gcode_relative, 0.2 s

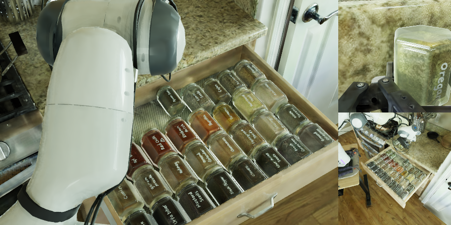R 712 28 39, -14 46 -88, -46 75 47, 60. Camera -213 -115 852, 67 -1 -74, -1 -100 0

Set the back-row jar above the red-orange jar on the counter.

G91 G1 X0.7 Y0.2 Z-5.1 A0.0 B0.0 C0.0 S19.3
